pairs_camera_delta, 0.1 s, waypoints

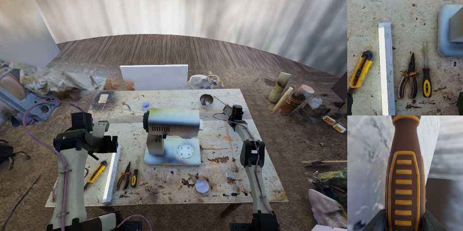R 469 -20 1196, 39 -31 87, 36 -82 -45, 28. L -298 132 704, 2 24 97, 100 -3 -1, 90. Camera 924, -1 -66 -75

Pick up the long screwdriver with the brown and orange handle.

R: position x=-1 y=-12 z=-7 rotation rx=+1.5 ry=+0.5 rz=+0.1 grip=-28
